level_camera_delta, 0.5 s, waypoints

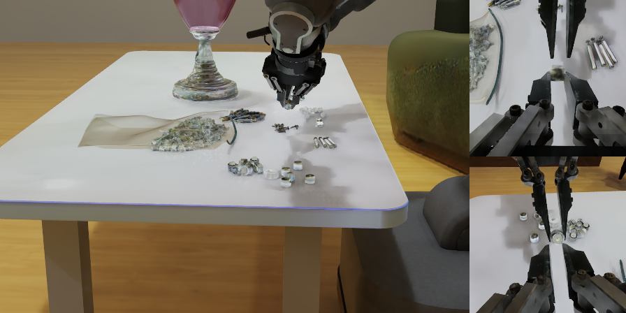R 100 271 1217, -22 43 -87, -97 -16 17, 14. L 92 274 1188, 1 69 73, 97 16 -16, 14. Camera 365, 0 30 96, 100 0 0

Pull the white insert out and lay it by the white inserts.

R496501488499499500486 L500500500500500500486
